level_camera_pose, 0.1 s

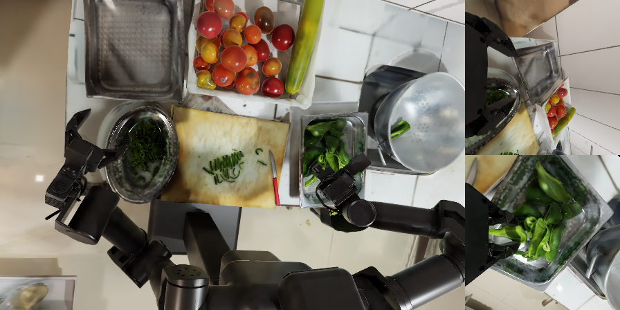R 604 1022 -208, 30 95 -5, 59 -22 -78, 41. L -105 922 1, 42 59 69, 86 -2 -51, 103. Camera 1195, 25 96 -12, 97 -25 0
R651755198530595495559478422041 L474731250542559569586498449103

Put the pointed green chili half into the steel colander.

R651744198529595496559479422038
